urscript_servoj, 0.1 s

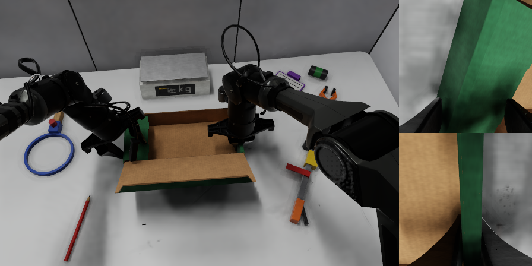R joints 22 130 -96 -2 62 25, 399 -142 16, 0 -3 -100, -2 -100 3, 8. L joints -11 123 -85 -27 56 -18, 397 104 54, -3 -38 -92, 29 -89 36, 54. Camera 12 -8 677, 54 -6 -84, -10 -99 0
servoj([0.3819, 2.2613, -1.6828, -0.0353, 1.0822, 0.4332]) # right
rq_move(235) # right
servoj([-0.1996, 2.1420, -1.4915, -0.4699, 0.9774, -0.3218]) # left
rq_move(118) # left

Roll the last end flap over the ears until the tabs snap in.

servoj([0.3819, 2.2614, -1.6828, -0.0353, 1.0822, 0.4368]) # right
rq_move(255) # right
servoj([-0.3214, 2.2142, -1.6278, -0.1011, 1.0332, -0.6812]) # left
rq_move(133) # left
